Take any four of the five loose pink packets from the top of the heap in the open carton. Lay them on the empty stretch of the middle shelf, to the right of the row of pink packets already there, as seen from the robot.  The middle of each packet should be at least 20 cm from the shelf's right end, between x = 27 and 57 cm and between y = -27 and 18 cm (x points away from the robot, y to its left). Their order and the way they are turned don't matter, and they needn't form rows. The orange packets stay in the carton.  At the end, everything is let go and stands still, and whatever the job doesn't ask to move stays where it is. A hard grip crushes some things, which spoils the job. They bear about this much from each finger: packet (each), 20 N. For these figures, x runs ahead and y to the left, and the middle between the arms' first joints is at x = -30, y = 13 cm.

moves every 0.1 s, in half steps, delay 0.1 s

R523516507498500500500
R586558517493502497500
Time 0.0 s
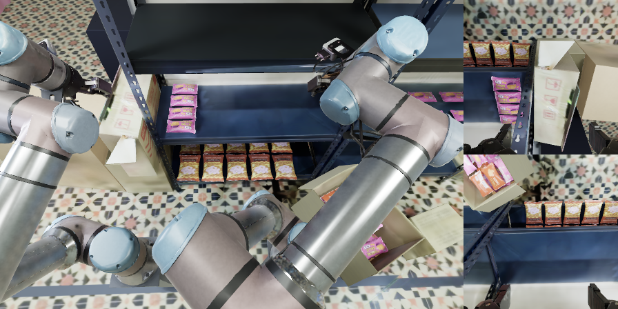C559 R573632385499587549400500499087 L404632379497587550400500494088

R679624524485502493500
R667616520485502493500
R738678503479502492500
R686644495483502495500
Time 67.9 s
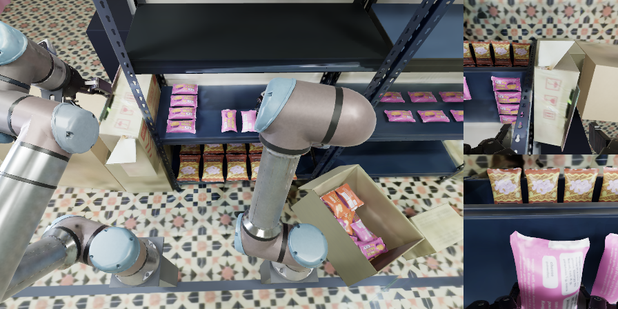C559 R550728443499587549400500497063 L404632379497587550400500494088

R498520502
R498518502
R498516502
R498514502
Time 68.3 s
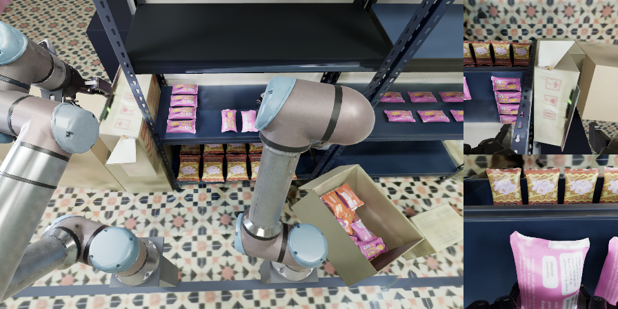C559 R550730443499587549400500497063 L404632379497587550400500494088

R498514502
R498512502
R498512502
R498510502
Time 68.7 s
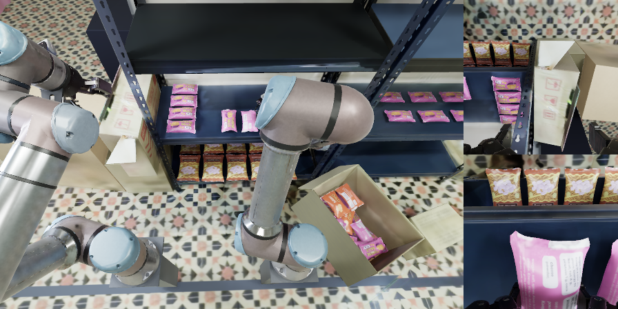C559 R550732443499587549400500497063 L404632379497587550400500494088

R498510502
R498510502
R498510502
R498510502
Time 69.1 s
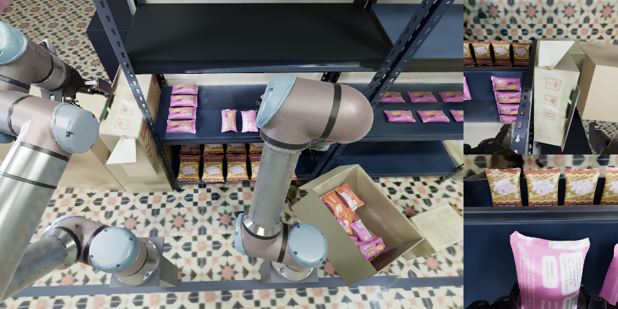C559 R550733443499587549400500497063 L404632379497587550400500494088

R498510502
R498510502
R498510502
R498508502
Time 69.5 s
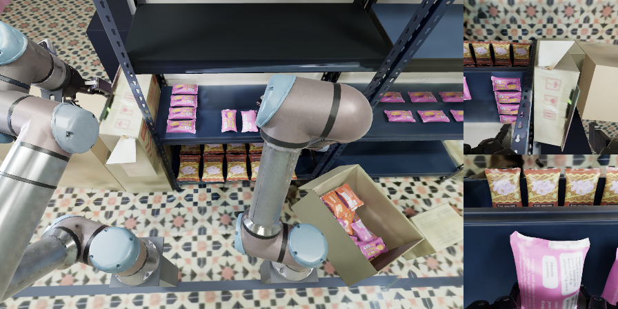C559 R550734443499587549400500497063 L404632379497587550400500494088

R498506502
R498504502
hold
hold
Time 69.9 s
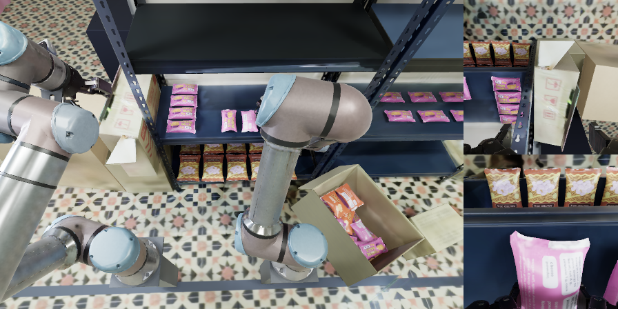C559 R550735443499587549400500497063 L404632379497587550400500494088

R498500502500500500513
R500500502500500500513
R500500500500500500513
R500500500500500500513
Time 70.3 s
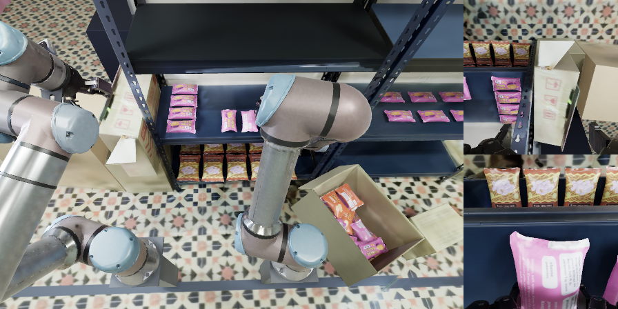C559 R550735443499587549400500497067 L404632379497587550400500494088

R500500500500500500505
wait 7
R501488496
R502478492
R501466486
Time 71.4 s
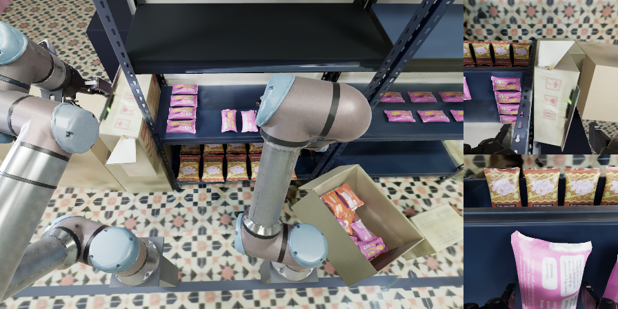C559 R550735443499587549400500497076 L404632379497587550400500494088

R501458482
R502456478
R501456476
R501456476
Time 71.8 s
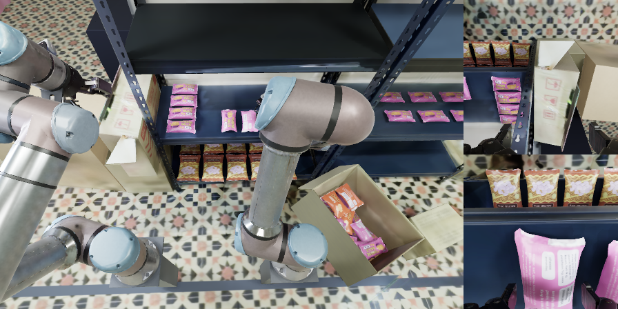C559 R550730442499587549400500497076 L404632379497587550400500494088

R501456476
R500456478
R501466482
R502478488
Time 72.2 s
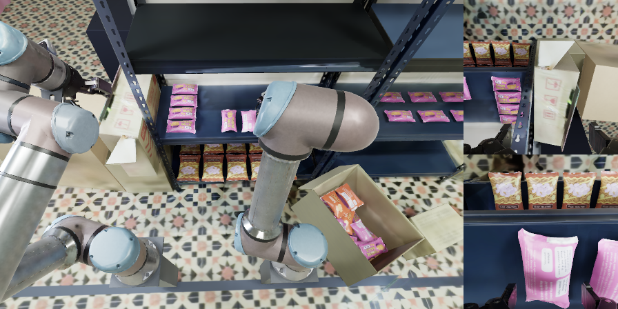C559 R550725439499587549400500497076 L404632379497587550400500494088

R502488492
R501494494
R501496496
hold
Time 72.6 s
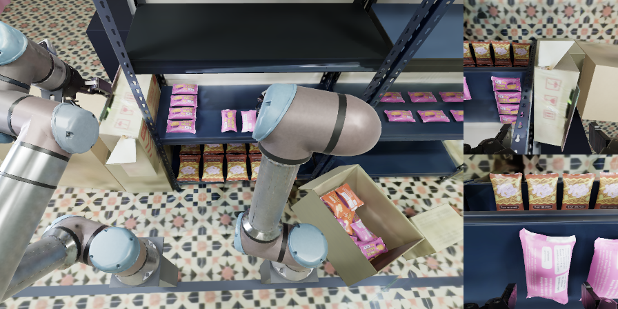C559 R550723438499587549400500497076 L404632379497587550400500494088

hold
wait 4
R532496480496508497500
R608486425491530494500
R693478346485556491500
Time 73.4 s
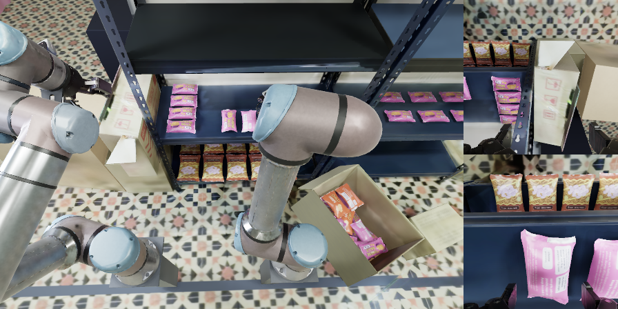C559 R552723437499588548400500498076 L404632379497587550400500494088

R677480355487552491500
R707482294482568490500
R650490338485552491500
R651494307483558491500
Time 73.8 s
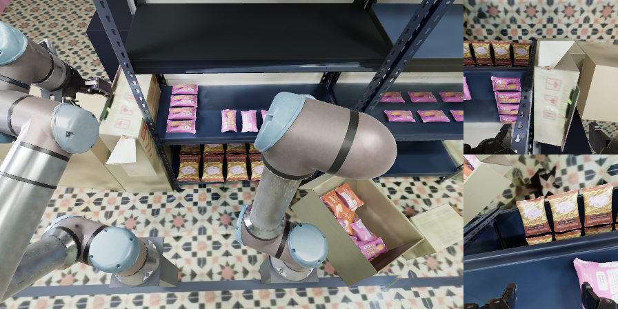C559 R571720422511590543401504517076 L404632379497587550400500494088

R621500326485550493500
R587502366489538496500
R554502411493526497500
R528502450496514499500
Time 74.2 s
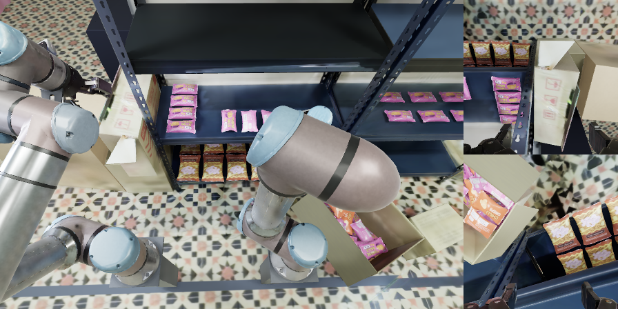C559 R589719399523592533409509539076 L404632379497587550400500494088

R513502476498508500500
R506500489
R503500494
hold
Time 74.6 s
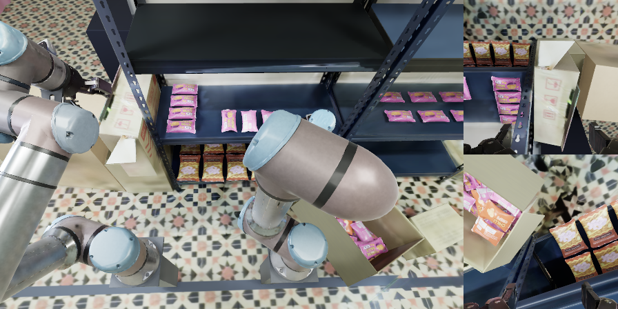C559 R591720395525592530410510543076 L404632379497587550400500494088

hold
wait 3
R507502503
R529510506498504498500
R563524510498510498500
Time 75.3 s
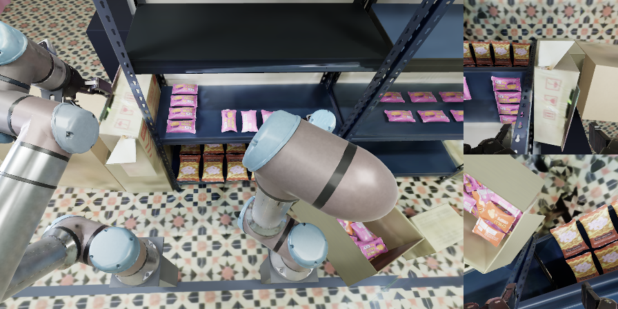C559 R592720394525592530411510544076 L404632379497587550400500494088

R608540511496516497500
R655562508494524497500
R698584498493532497500
R736610481488538498500
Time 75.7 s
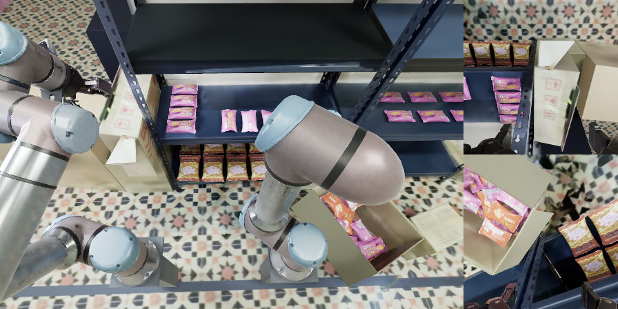C559 R603724395528592527414511549076 L404632379497587550400500494088

R691592480490530498500
R710614459490534498500
R727638432488538498500
R683614440492530498500
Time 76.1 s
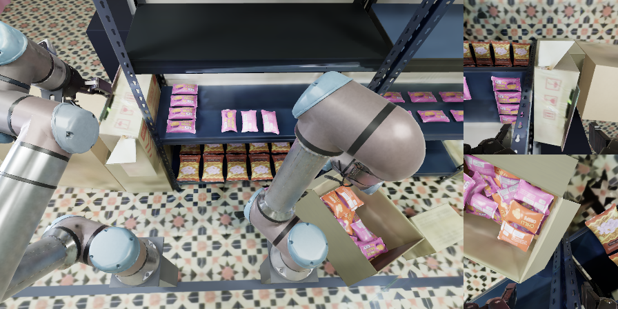C559 R628736393532593519422514561076 L404632379497587550400500494088

R703642409490536500500
R711668376488540500500
R670640392490532500500
R678668359489538502500
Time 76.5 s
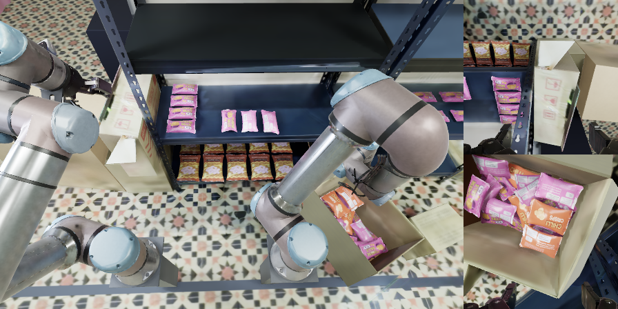C559 R653753383534594510432518571076 L404632379497587550400500494088

R625626390492528500500
R632656356491532502500
R630682324489536502500
R602652353491530502500
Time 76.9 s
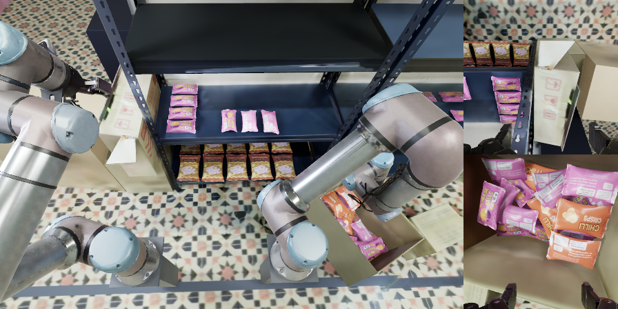C559 R671771368534594501442520579076 L404632379497587550400500494088

R595672327491534502500
R577682313491534504500
R554646349493528503500
R541654339493528505500
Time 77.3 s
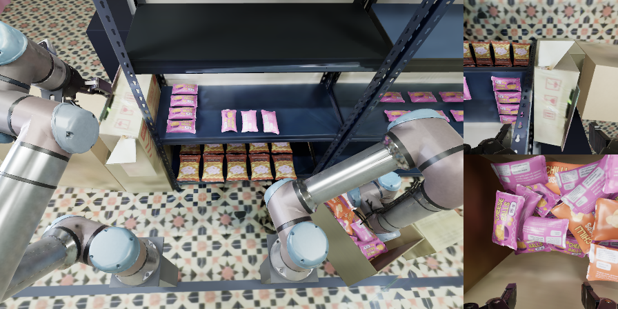C559 R683791347533594493454523586076 L404632379497587550400500494088

R525650342493528505500
R514648346493526505500
R504632362493524503500
R498602394495518503500
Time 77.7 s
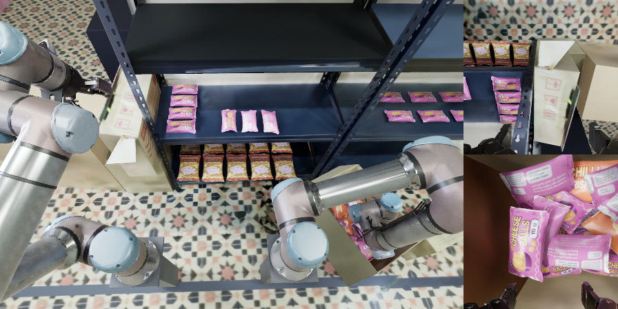C559 R687809328530595486463524590076 L404632379497587550400500494088

R497566430496512501500
R498540459498506502500
R498520479
R500510490
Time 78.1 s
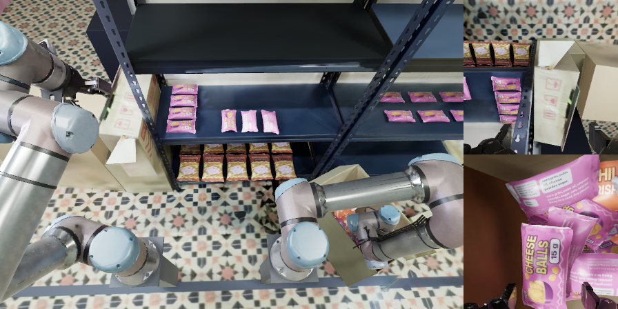C559 R687819318528595483469526591076 L404632379497587550400500494088

R499506494
R500504498
hold
hold
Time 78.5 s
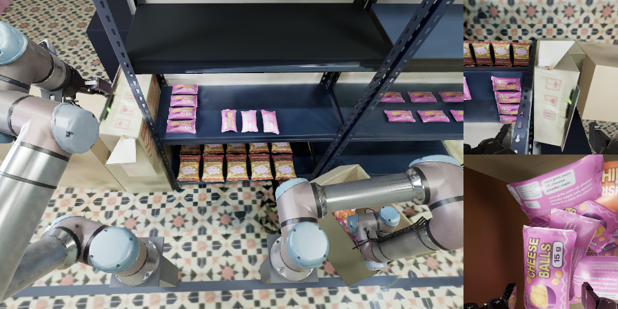C559 R687820317528595483469526591076 L404632379497587550400500494088

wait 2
R501508496502502500500
R499516494
R500520492504502501500
R500524492
R502526492
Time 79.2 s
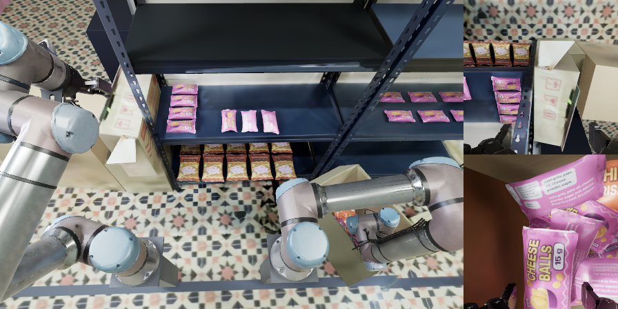C559 R687822317527595483469525592076 L404632379497587550400500494088

R501526494
R501524494
R501520496
R500518500506500501500
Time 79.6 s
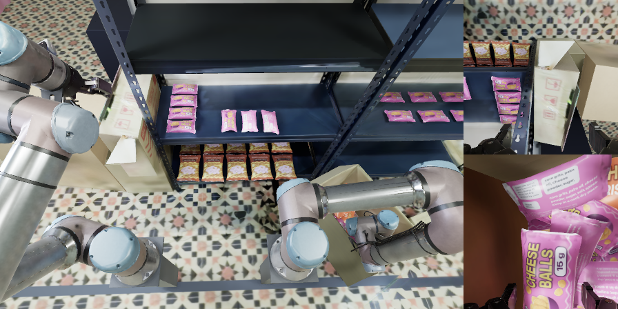C559 R687825316527595484469524592076 L404632379497587550400500494088

R499516504509500504500
R499516506513500505500
R498514508515500505500
R497514507513500505500
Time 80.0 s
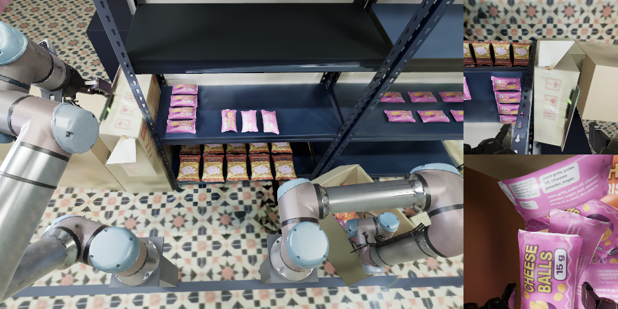C559 R687827316526596487469521593076 L404632379497587550400500494088

R497510507513500505500
R497508507511500504500
R497508507511500504500
R496506509509500504500
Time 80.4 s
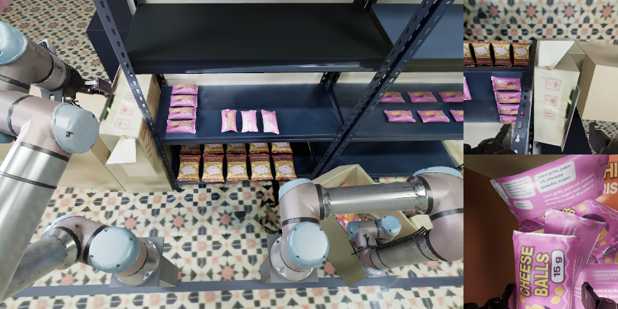C559 R687828317525597492469516594076 L404632379497587550400500494088

R496506509509500504500
R496504509507500503500
R497504507507500503500
R497504507508500502500
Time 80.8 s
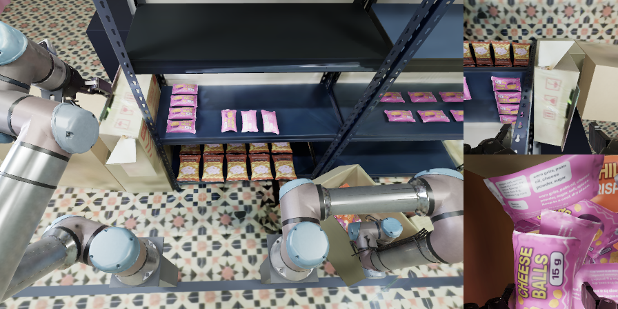C559 R687829318523597496469512594076 L404632379497587550400500494088

R498504508508500502500
R498504508508500502500
R497502504506500501500
R498500500
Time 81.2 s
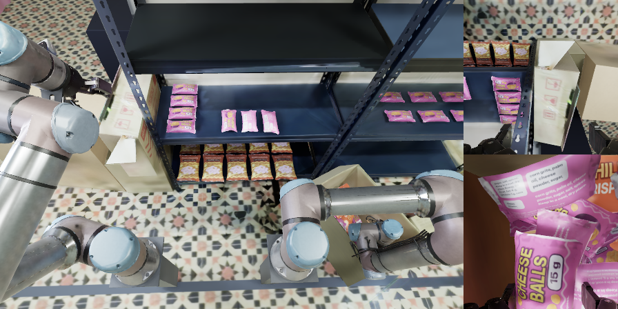C559 R686829318523597499469509595076 L404632379497587550400500494088

R499500496
R499498496
hold
hold
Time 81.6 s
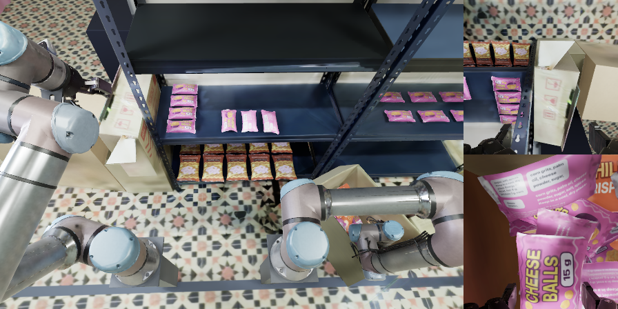C559 R687829318522597500469507595076 L404632379497587550400500494088

hold
hold
hold
hold
hold
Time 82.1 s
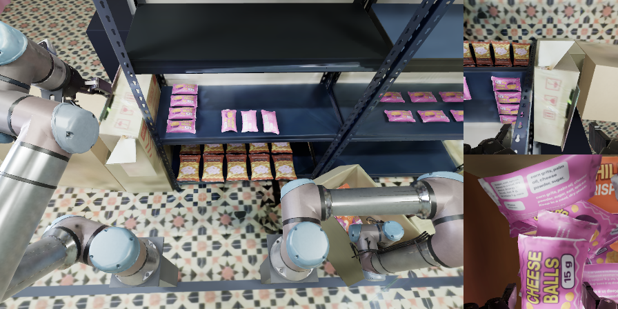C559 R686829318522598500469507595076 L404632379497587550400500494088

hold
R502500500500500500487
R502500500500500500487
R502502500500500500487
hold
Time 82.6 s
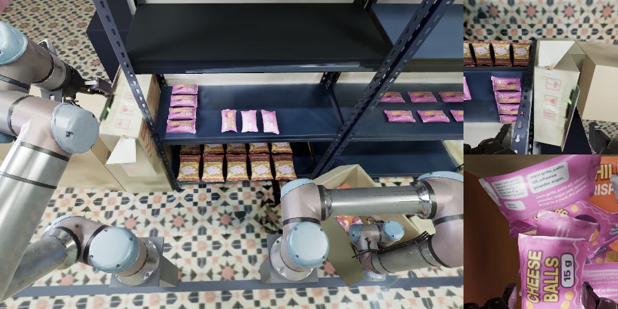C559 R686829318522598500469507595072 L404632379497587550400500494088

R502500500500500500495
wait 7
R498488502
R497478506
R495478505
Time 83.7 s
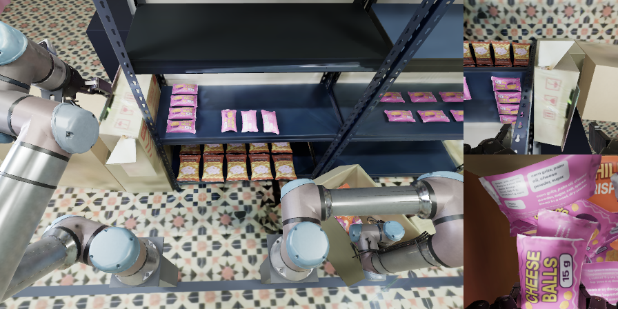C559 R687829318522598500469507595063 L404632379497587550400500494088

R492470509
R492466509
R491460513
R489460512
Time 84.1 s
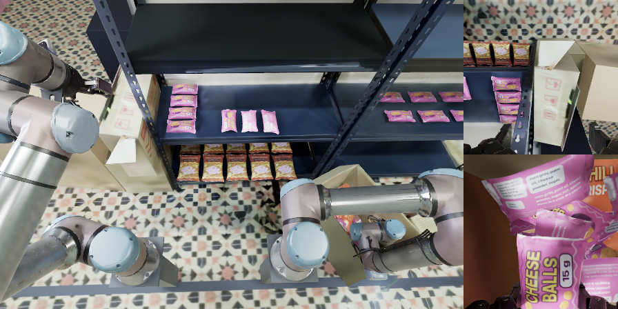C559 R686825319522598500469507595063 L404632379497587550400500494088

R489460516
R486462518
R484462521
R484466521
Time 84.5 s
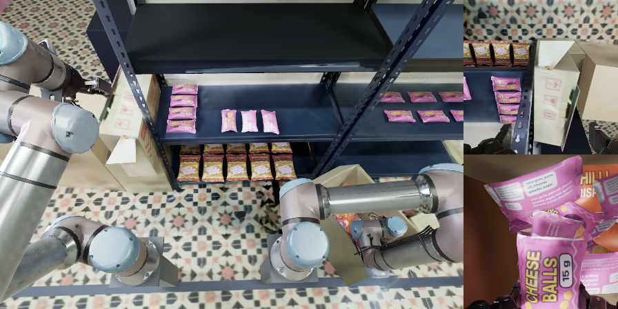C559 R685821321522598500469507595063 L404632379497587550400500494088

R487474516
R492482511
R495490505
R497496504
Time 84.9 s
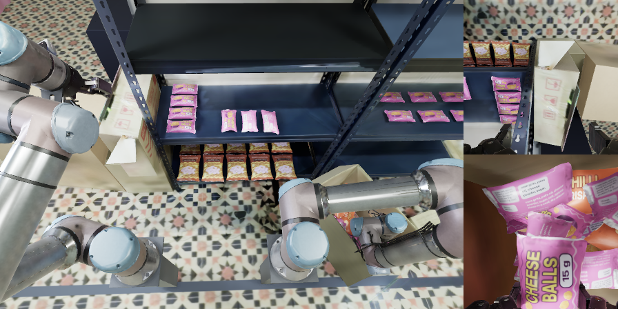C559 R684817323522598500469507595063 L404632379497587550400500494088

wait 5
R500490508
R501464535500496500500
R499424577500488498500
R489374628503480496500
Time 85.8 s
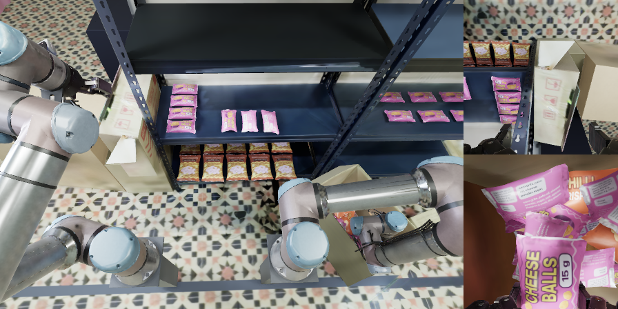C559 R683815325522598500468507595063 L404632379497587550400500494088

R469326679505472495500
R468352653505478495500
R440324682505472495500
R401298705507468495500
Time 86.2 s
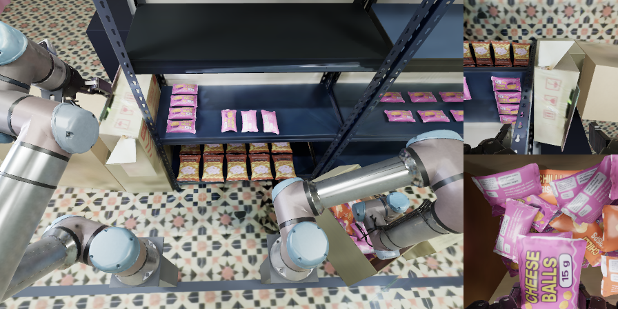C559 R681798342524597504460506591063 L404632379497587550400500494088

R413334666505472495500
R370306687507468495500
R396358635505476497500
R350332652507470497500
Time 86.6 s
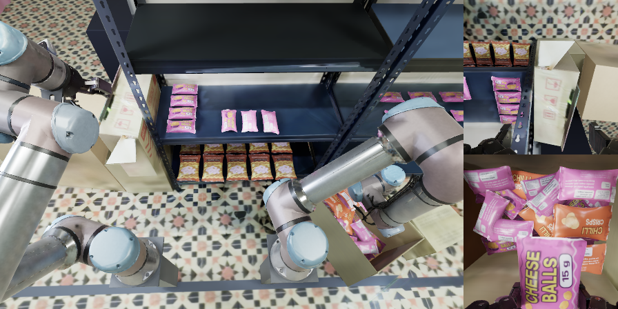C559 R670776364525596509449505586063 L404632379497587550400500494088

R381374611507478497500
R333348625509472498500
R292332625509468498500
R324364598507472497500
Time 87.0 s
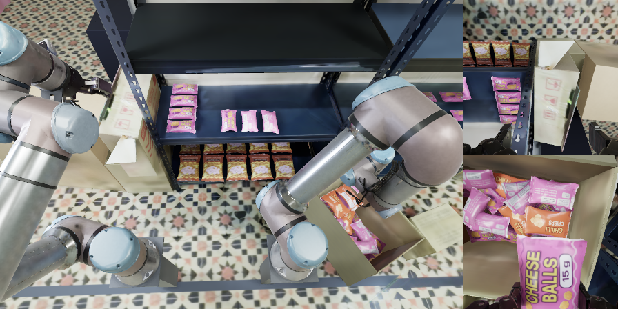C559 R654758380525596514440504580063 L404632379497587550400500494088

R297358589509470498500
R289366569509470498500
R332398549506476499500
R330404536506476499500
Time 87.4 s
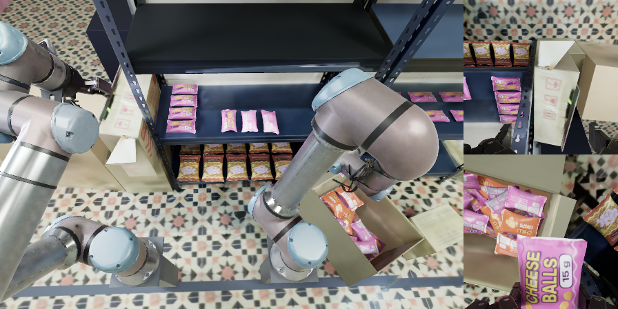C559 R630741392524595520430502572063 L404632379497587550400500494088

R351420524506480501500
R377438515504484501500
R413458508504488501500
R448476504502492500500
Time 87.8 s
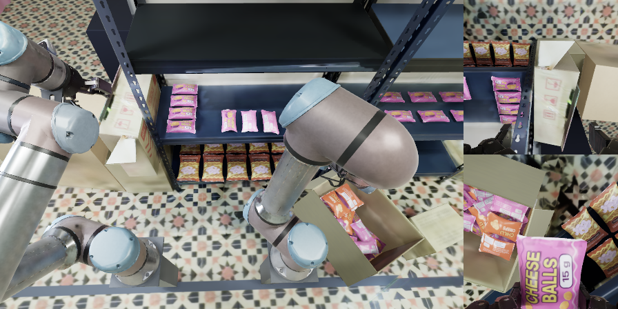C559 R612730395522594524424501565063 L404632379497587550400500494088

R473488503
R487494502
R494498501
hold
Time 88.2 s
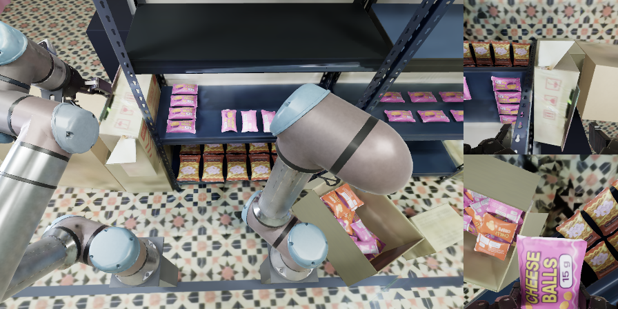C559 R607728396521594526423500563063 L404632379497587550400500494088

hold
hold
R490498531502488500500
R455496605509458498500
R402496699517420495500
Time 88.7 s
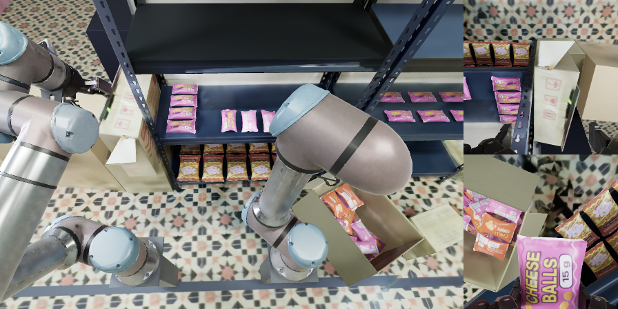C559 R606728397521594526421500562063 L404632379497587550400500494088

R409496686517426495500
R357500735522402492500
R384500677518426493500
R350504693520416492500
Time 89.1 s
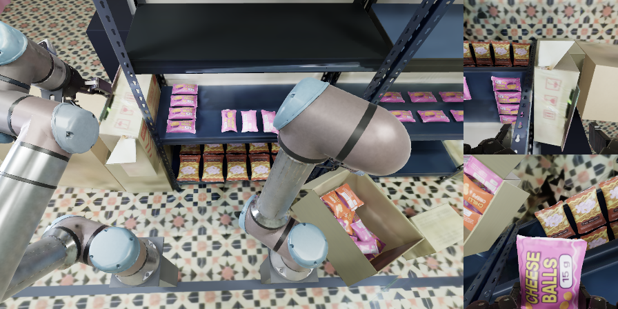C559 R595728419512592538406498534063 L404632379497587550400500494088

R358506664520426494500
R390506623515444495500
R425504581511462498500
R459504545506480499500
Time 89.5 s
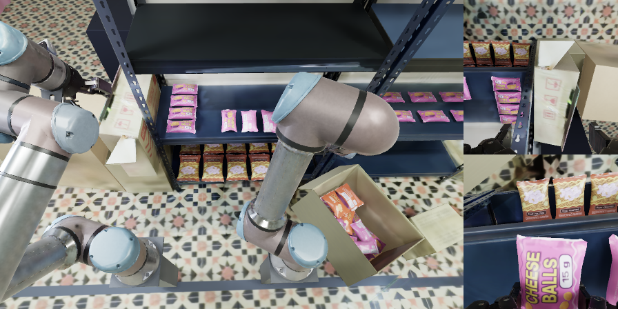C559 R579728439501588547400499504063 L404632379497587550400500494088

R481502523502490498500
R491502513
R498500508
R501500504
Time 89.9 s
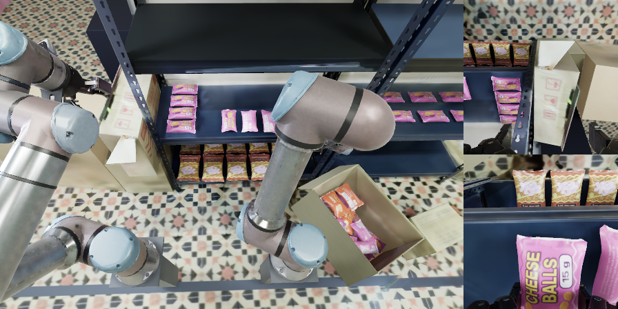C559 R575728443498588548400500497063 L404632379497587550400500494088

hold
hold
R502506498
R500512498
R500516500
